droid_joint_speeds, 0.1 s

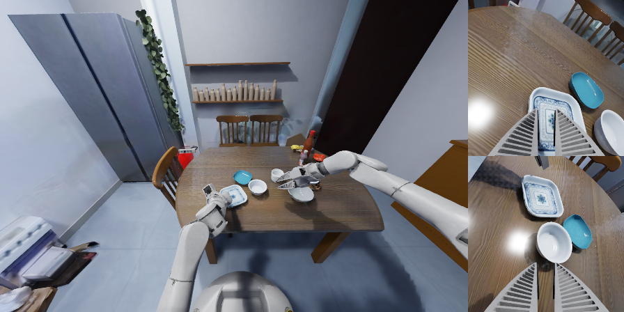R joints -32 -62 -24 -95 -3 8 59, 575 -222 139, 38 53 -76, 84 14 52, 23. L joints 68 -5 14 -126 -46 38 48, 544 90 94, 78 -4 -62, 33 -82 47, 23. Base. Camera 51 27 689, 83 0 -56, -1 -100 -2

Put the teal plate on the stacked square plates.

[0.00, 0.00, 0.00, 0.00, 0.00, 0.00, 0.00, 0.80, -0.56, 0.20, 0.17, 0.56, -0.42, 0.00, 0.00, 0.80, 0.000, 0.000, 0.00]
